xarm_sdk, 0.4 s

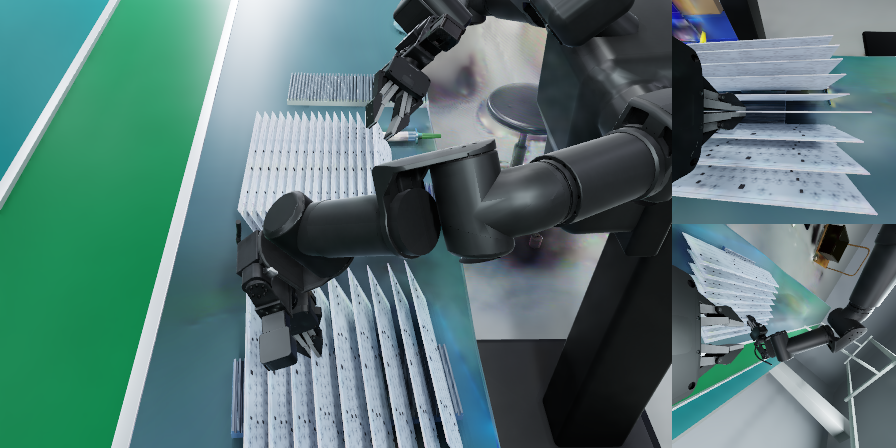R 344 7 388, 37 88 -30, 81 -16 56, 29. L 460 264 128, -35 -3 -94, 93 8 -35, 3. Camera 431 902 983, -1 -74 -67, -100 1 0
right.set_servo_cartesian([344.1, 6.9, 387.6, 118.2, -50.7, 134.4])
right.set_gripper_position(231)
left.set_servo_cartesian([460.4, 263.8, 128.3, -159.4, -0.2, 94.8])
left.set_gripper_position(22)

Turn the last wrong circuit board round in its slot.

right.set_servo_cartesian([344.0, 7.1, 387.6, 118.2, -50.7, 134.2])
right.set_gripper_position(239)
left.set_servo_cartesian([457.5, 262.6, 123.3, -159.1, -0.2, 94.7])
left.set_gripper_position(0)
